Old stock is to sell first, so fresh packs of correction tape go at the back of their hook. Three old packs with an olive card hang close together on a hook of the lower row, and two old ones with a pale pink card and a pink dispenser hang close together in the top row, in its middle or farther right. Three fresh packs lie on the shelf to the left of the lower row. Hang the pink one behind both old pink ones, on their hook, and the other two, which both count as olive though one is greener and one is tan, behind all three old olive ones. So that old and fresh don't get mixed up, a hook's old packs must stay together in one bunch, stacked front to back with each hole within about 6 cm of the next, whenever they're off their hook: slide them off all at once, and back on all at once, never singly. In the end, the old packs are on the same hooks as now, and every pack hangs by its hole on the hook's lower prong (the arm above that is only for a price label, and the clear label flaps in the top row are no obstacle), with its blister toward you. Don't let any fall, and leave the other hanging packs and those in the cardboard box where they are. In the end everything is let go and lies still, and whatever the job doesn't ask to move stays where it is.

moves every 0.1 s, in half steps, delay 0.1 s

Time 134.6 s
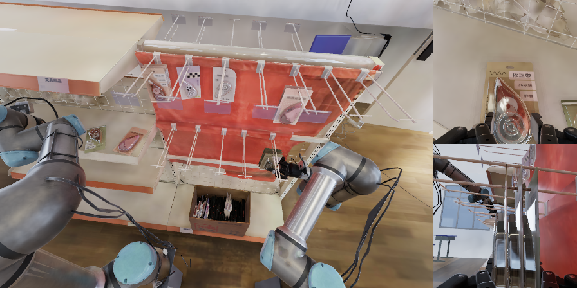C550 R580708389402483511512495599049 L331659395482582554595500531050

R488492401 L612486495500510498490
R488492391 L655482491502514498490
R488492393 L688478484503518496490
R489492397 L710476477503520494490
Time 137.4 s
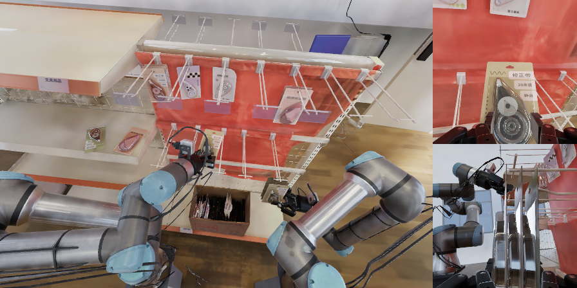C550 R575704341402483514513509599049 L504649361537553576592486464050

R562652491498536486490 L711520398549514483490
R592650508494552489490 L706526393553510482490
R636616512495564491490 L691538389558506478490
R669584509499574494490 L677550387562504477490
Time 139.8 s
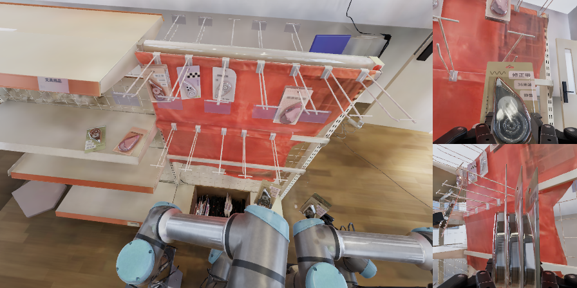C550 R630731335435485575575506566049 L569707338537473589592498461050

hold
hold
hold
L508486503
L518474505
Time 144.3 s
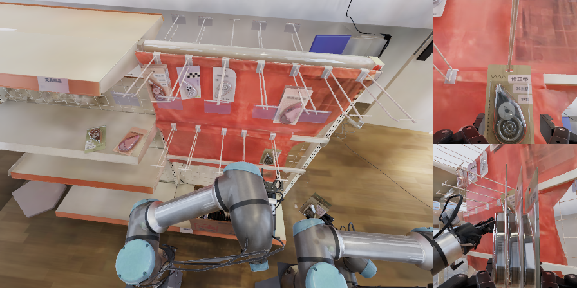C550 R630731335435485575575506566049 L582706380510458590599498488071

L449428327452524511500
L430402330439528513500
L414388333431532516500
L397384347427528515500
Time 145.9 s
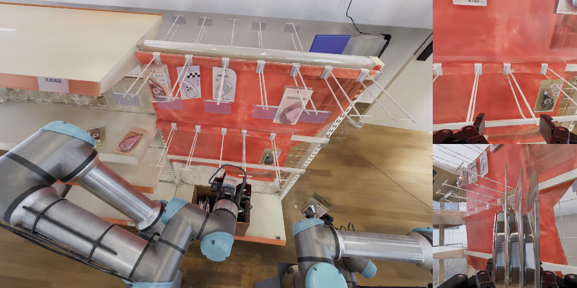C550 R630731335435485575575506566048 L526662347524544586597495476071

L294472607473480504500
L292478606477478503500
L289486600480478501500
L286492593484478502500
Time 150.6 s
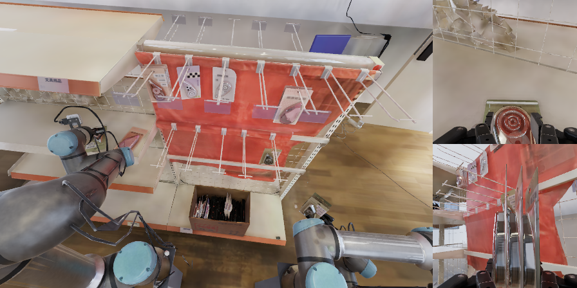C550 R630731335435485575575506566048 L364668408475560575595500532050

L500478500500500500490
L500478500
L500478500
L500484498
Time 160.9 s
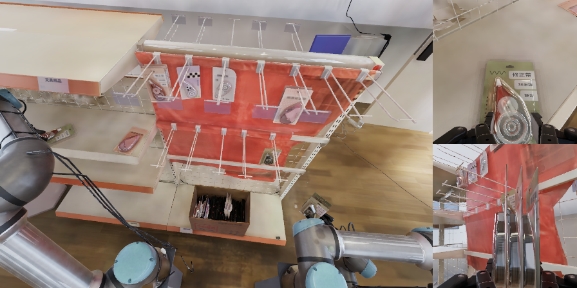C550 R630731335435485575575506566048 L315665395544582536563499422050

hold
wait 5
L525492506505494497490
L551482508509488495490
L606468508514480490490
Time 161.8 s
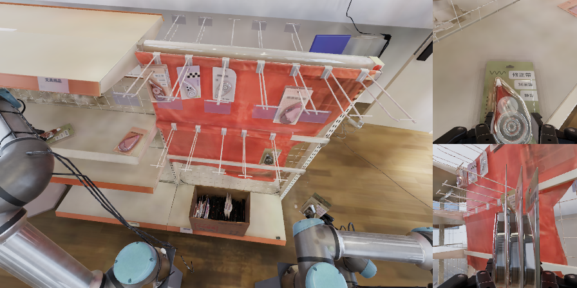C550 R630731335435485575575506566048 L315664394544582537564500423050

L653456507518472487490
L688448498520472485490
L710446487521472483490
L722446475518476487490
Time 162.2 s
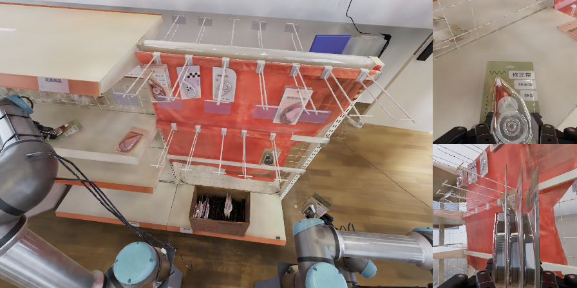C550 R630731335435485575575506566048 L331659395543577546571502430050

L727448467516478488490
L730454460513484492490
L731458456511486496490
L731466454508490499490
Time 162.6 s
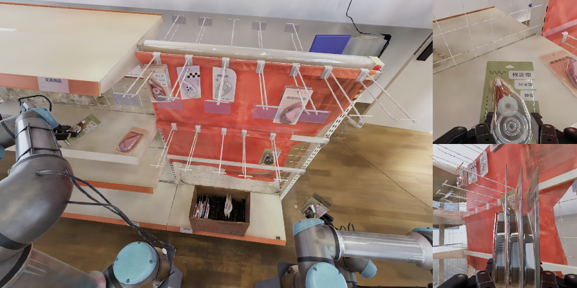C550 R630731335435485575575506566048 L357652392542572556578503437050

L731470454506492503490
L729478453503494507490
L731484456500494510490
L731492458500496512490
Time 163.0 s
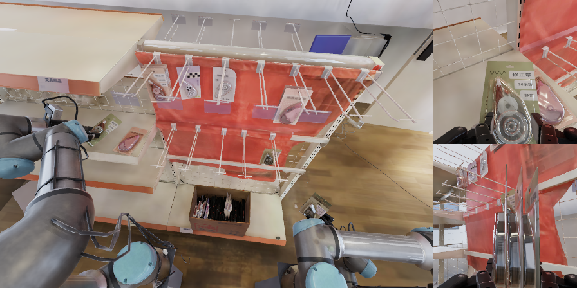C550 R630731335435485575575506566048 L386648387539570559580506440050

L730498460500496512490
L729502459502496510490
L728506461503496509490
L729506459505496505490
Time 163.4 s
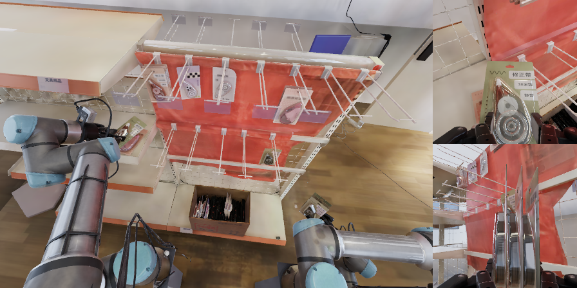C550 R630731335435485575575506566048 L414647382534573560580510441050

L727508457506498501490
L728506451509500497490
L726506447509502493490
L725506441512504488490
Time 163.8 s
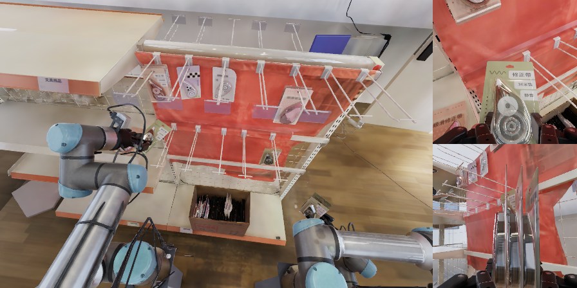C550 R630731335435485575575506566048 L442647377533572561581513442050

L724506434513506484490
L723506430513510480490
L721508428514512476490
L723510428516514476490
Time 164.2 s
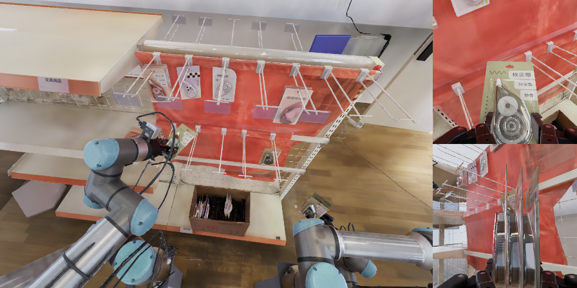C550 R630731335435485575575506566048 L469648370538567564580511441050

L723510428518514474490
L725512428522510477490
L725514428524508477490
L726516423528504476490
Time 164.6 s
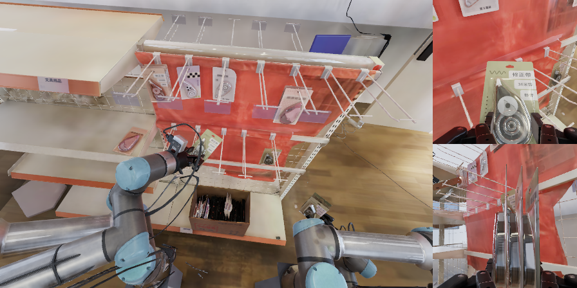C550 R630731335435485575575506566048 L496649362547558566578508438050

L723520418532500476490
L718528407538496473490
L712536396545492472490
L693548387551490469490
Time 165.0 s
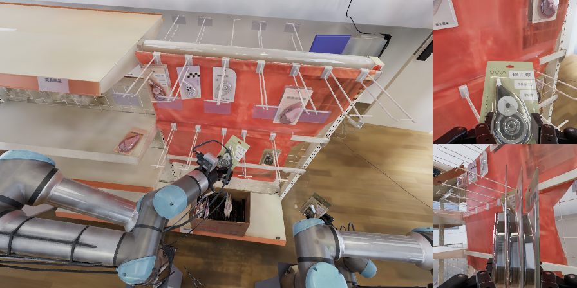C550 R630731335435485575575506566048 L523652353552544573579509439050

L676556381554488466490
L647568384556488462490
L621576391555488460490
L601590404553488459490
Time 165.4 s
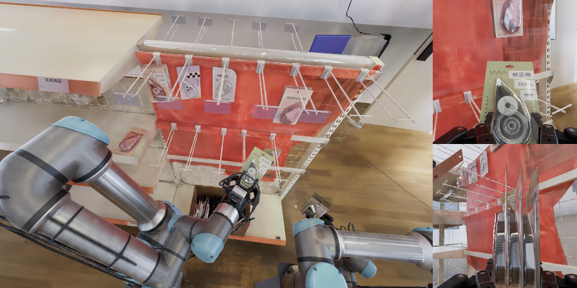C550 R630731335435485575575506566048 L545658340552521583583510446050

L585602416549488459490
L581626433544488462490
L581648445540488463490
L575674469533486469490
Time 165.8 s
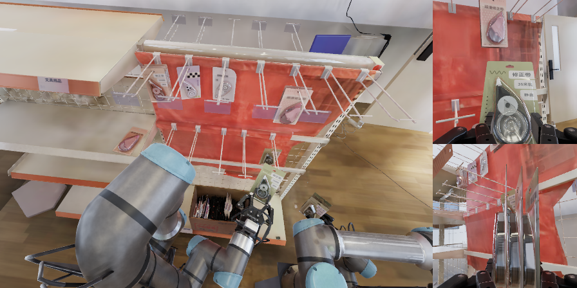C550 R630731335435485575575506566048 L557670330548494588588507452050

L573694487526484472490
L558688519522484477490
L546674543515486482490
L529634565510490487490
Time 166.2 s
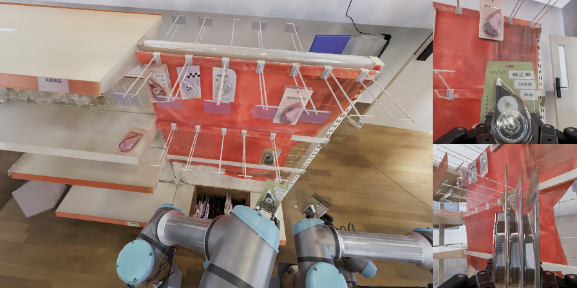C550 R630731335435485575575506566048 L567690327540478589591501459050

L516598579507494493490
L507564574
L503542563
L499526544
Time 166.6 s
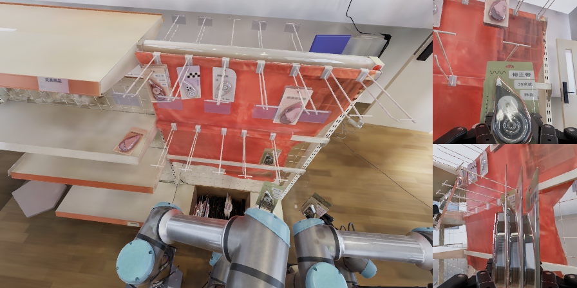C550 R630731335435485575575506566048 L569704335536473589592499462050

L498512528
L500506514
L499502508
hold
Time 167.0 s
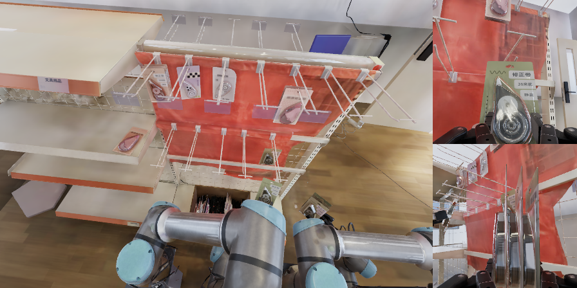C550 R630731335435485575575506566048 L569706340536473589592499462050

hold
hold
hold
hold
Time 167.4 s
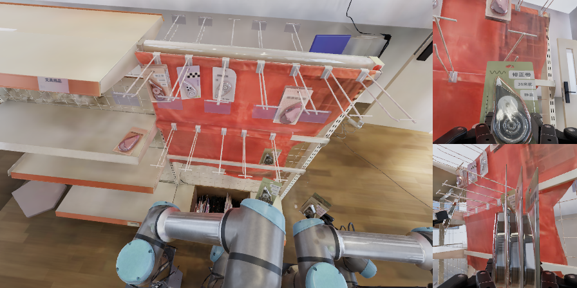C550 R630731335435485575575506566048 L569706340536473589592499462050

L501496496
L503492492
L511482494
L521472495
L528464500
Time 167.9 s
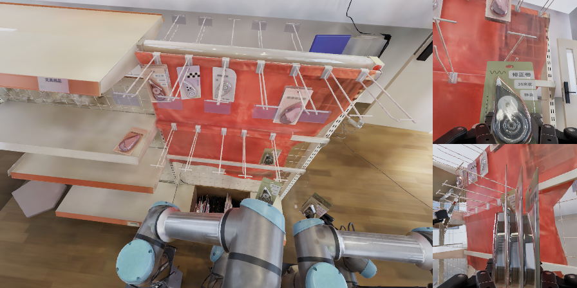C550 R630731335435485575575506566048 L570705340536473589592499462050

L534460505
L527464508
L523470509
L515480508
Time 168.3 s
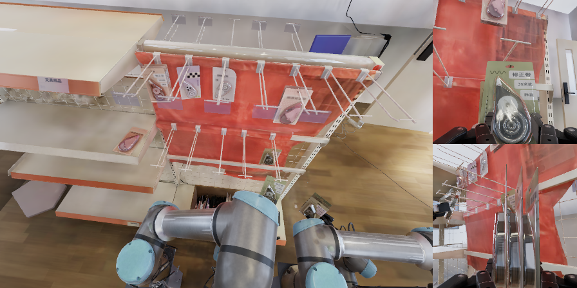C550 R630731335435485575575506566048 L573701340536473589592499462050

L511488508
L506498513
L506504517
L505508523
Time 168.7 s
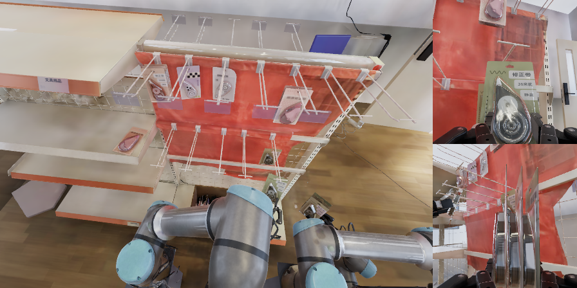C550 R630731335435485575575506566048 L574699341536473589592499462050

L504512529
L505510523
L504508517
L503504509
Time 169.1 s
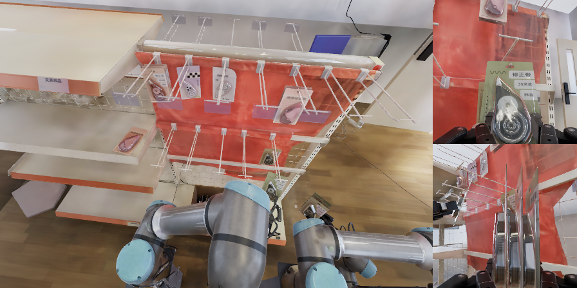C550 R630731335435485575575506566048 L575700344536473589592499462050

L501502504
hold
hold
hold
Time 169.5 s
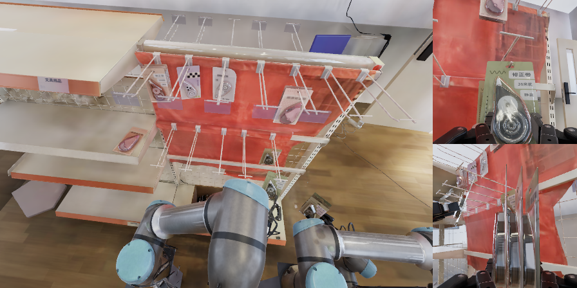C550 R630731335435485575575506566048 L575701345536473589592499462050

hold
L501504508
L502506516
L503510531502498500490
L506510541502494500490
L514512571508484499490
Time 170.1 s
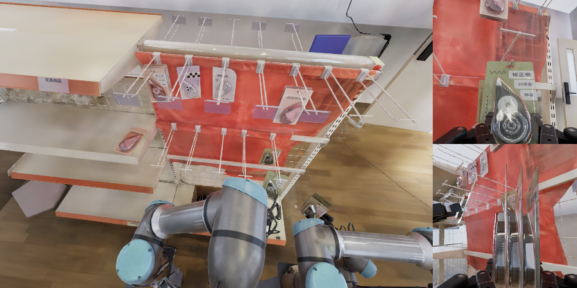C550 R630731335435485575575506566048 L575701347536473589593499462050

L520514598514476498490
L524516621519468497490
L526516637523464495490
L527516646523462493490
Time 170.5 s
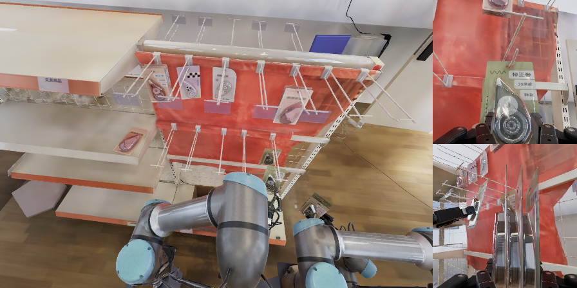C550 R630731335435485575575506566048 L578702357528468591595499470050

L526516650523462493490
L520514622519470495490
L514514595512480498490
L507510560508488499522
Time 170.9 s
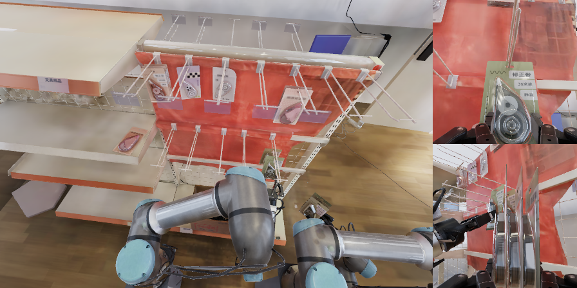C550 R630731335435485575575506566048 L581704374513459590599498485050

L503508535504494501522
L501506518502498500522
L501506508500498500522
L497512477500500500514
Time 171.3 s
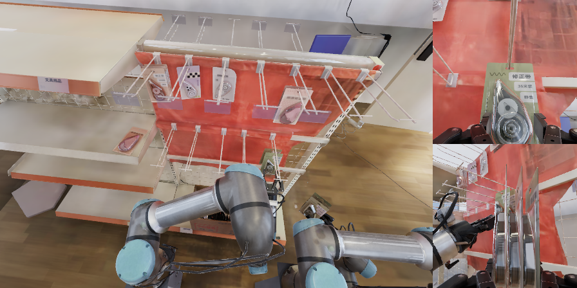C550 R630731335435485575575506566048 L582704380510457590599498488065

L496518449
L486508403493504503500
L480496366487508506500
L464458347470516514500
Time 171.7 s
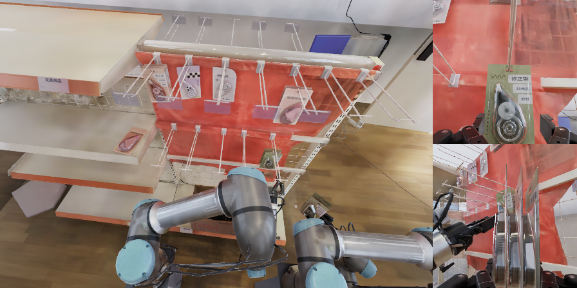C550 R630731335435485575575506566048 L581706374510457590599498488072

L451424341457524520500
R475498504498492500490 L434396347444530524500
R452496511496484497490 L419382352437534527500
R402492520496470497490 L405382366435532527500
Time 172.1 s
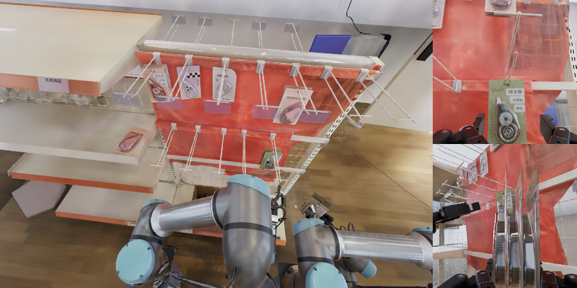C550 R629731335435485574574506567048 L577697356520473594598502480072

R362488528494458497490 L393384379433532526500
R332486531492450497490 L379392401435528527500
R311484532491444495490 L372396420438524525500
R306484526492438497490 L355402452442520526500
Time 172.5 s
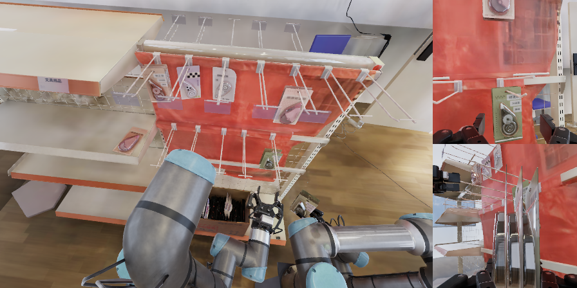C550 R615730339424488564563507577048 L565682341534502594594505466072

R305484517492436499490 L341404478444516526500
R320466499496434499490 L326412514446512524505
R337450482500434500490 L316420541448510525505
R367412482503440505490 L310434567450506523506
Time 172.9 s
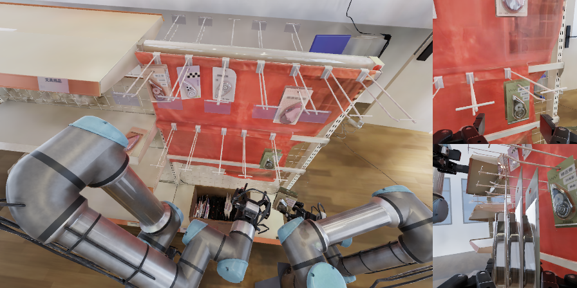C550 R592728341410490542541509591048 L548669337539528588591505458072

R391378486507444509490 L306444582453504519506
R423364499504458513490 L302456592455502518500
R446358508502470512490 L302464596457500514500
R468382511500480510490 L298472593462500512500
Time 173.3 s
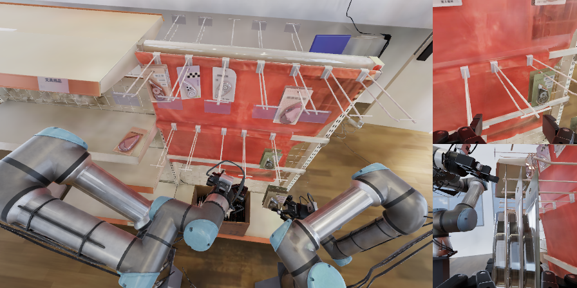C550 R578715340403487520519508598048 L524662347536549580590505456077

R480408511499488508490 L295478589464498509500
R489440508499494506490 L292482580471496508500
R493464505 L289486572473496506500
R495482503 L290488564477494507500
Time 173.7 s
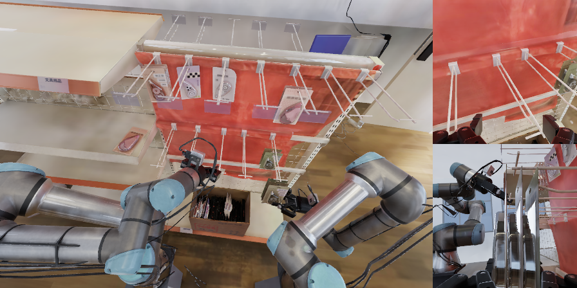C550 R575703341402483514512509599048 L499659358532563571590503457078

R498490502 L289488559481494507500
R498496502 L291490556483492508500
L292492554485492508500
L290496554487492508500
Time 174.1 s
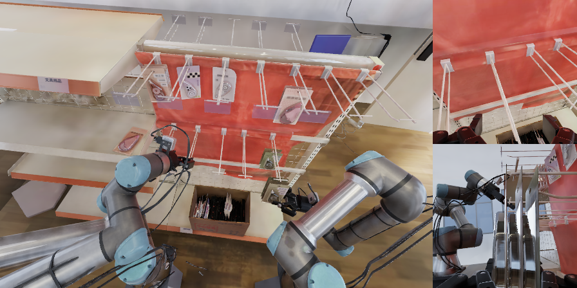C550 R575701341402482513512509599048 L474658366527571565592502460078

L288498555487492508500
L283500557487492508500
L281502556485492506500
L279502556485494504500
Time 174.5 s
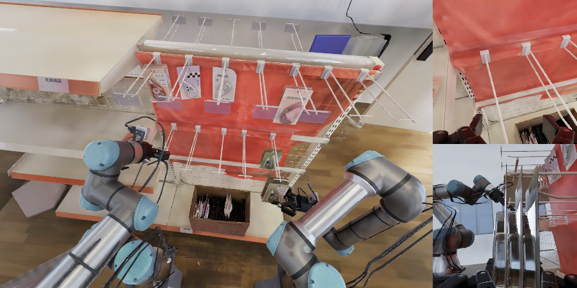C550 R574701341402482513512509599048 L448658373522576562593503463078

L277504556484496502500
L290506552486498500500
L301508545486500498500
L337508534490500499500
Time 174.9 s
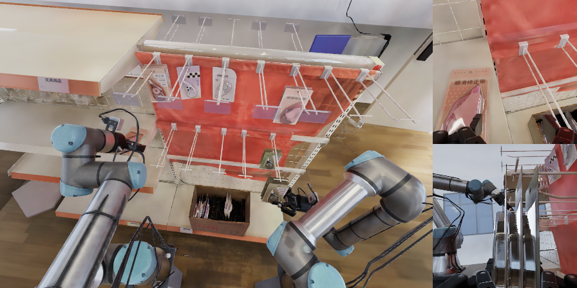C550 R574701341402482513512509599048 L422658380519580557594502465078

L369508525492500497500
L413506515
L448504508
L473504504
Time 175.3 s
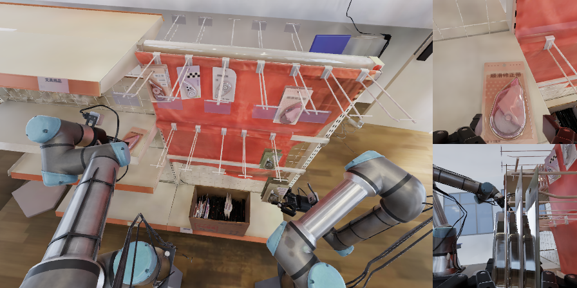C550 R574701341402482513512509599048 L405659383520582554594500465078

L488502502
L496502501
hold
hold
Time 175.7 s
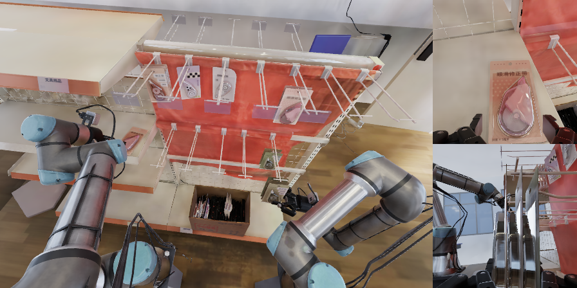C550 R574702341402482513512509599048 L403659384520582554594500465078

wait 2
R501500504
R500502510502500502490
R502502512498500502490
R500504514495500503490
R500502512488500502490
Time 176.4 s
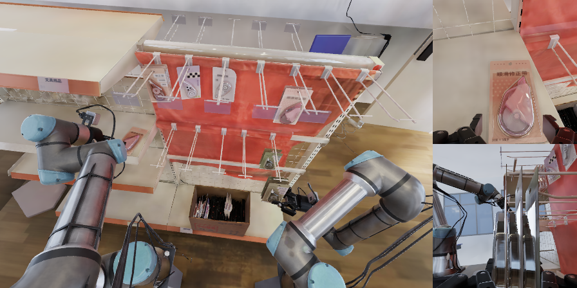C550 R575702342403482513512509599048 L403659384520582554594499465078

R500502510483500504490
R501500508475500502490
R501500508471500504490
R500502512473500504490
